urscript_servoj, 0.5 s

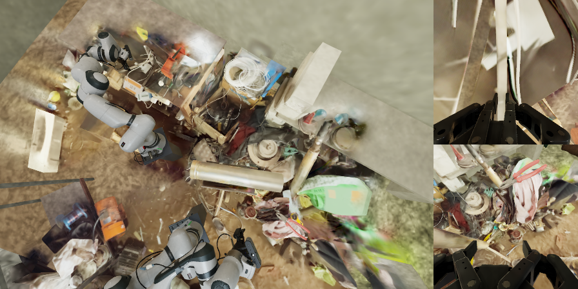R joints -1 -65 -9 -163 -7 126 -5, 346 -422 391, 48 -1 -88, -1 -100 1, 89. L joints -61 -57 141 -85 45 124 66, 8 1060 14, -5 -4 -100, -2 -100 4, 19. Camera 346 -29 1394, 6 13 -99, 91 -41 0
servoj([-0.0215, -1.1334, -0.1643, -2.8500, -0.1193, 2.2078, -0.0881]) # right
rq_move(0) # right
servoj([-1.0668, -1.0014, 2.4553, -1.4886, 0.7781, 2.1642, 1.1468]) # left
rq_move(202) # left

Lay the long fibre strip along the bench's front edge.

servoj([-1.0875, -0.9632, 2.4696, -1.5132, 0.8091, 2.1822, 1.1068]) # left
rq_move(254) # left
